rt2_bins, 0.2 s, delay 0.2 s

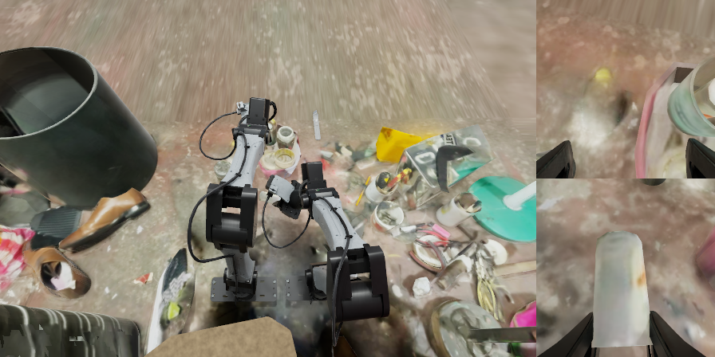R 254 5 109, 33 58 -75, 92 -38 11, 32. L 461 96 182, 62 19 -76, 27 -96 -2, 69. Camera -123 26 923, 49 1 -87, -1 -100 -2

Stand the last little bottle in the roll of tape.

0 133 126 134 118 128 134 209 120 138 124 129 129 117 28
